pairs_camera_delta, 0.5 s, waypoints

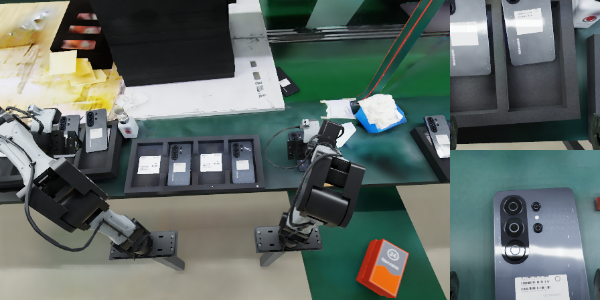R 285 -14 964, -4 -15 99, 100 -9 2, 97. L -494 -15 798, 2 5 100, 100 -5 -2, 97. Camera 880, -2 -49 -87

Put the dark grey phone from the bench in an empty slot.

R: position x=+10 y=+2 z=+13 rotation rx=-0.1 ry=-2.1 rz=-2.2 grip=+1 | L: rotation rx=-0.1 ry=+0.1 rz=+0.0 grip=+1
